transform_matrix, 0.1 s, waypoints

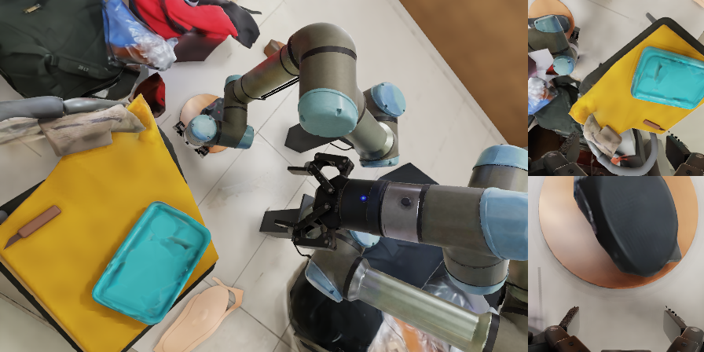R 454 33 78, -6 -12 -99, -91 41 0, 87. L 367 266 776, 49 0 -87, -2 100 -1, 88. Camera 603 389 1247, -36 -27 -89, -86 -28 43
right matrix: -0.411 -0.910 -0.056 0.454 -0.902 0.415 -0.117 0.033 0.130 0.003 -0.992 0.078; gripper: 0.087
left matrix: -0.874 -0.021 0.485 0.367 -0.022 1.000 0.003 0.266 -0.485 -0.008 -0.874 0.776; gripper: 0.088

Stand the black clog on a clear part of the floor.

right matrix: -0.395 -0.917 -0.056 0.443 -0.908 0.399 -0.124 0.042 0.136 0.002 -0.991 0.050
